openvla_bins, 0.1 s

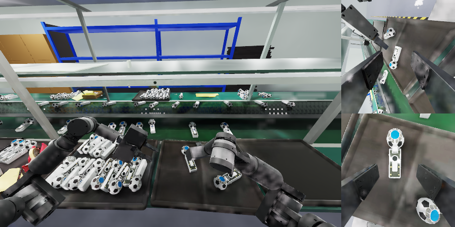R 143 234 606, -10 51 85, 98 -11 18, 64. L -85 196 530, 81 51 29, -56 82 11, 45. Base. Camera 637, -2 -87 -49

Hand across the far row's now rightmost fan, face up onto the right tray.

done
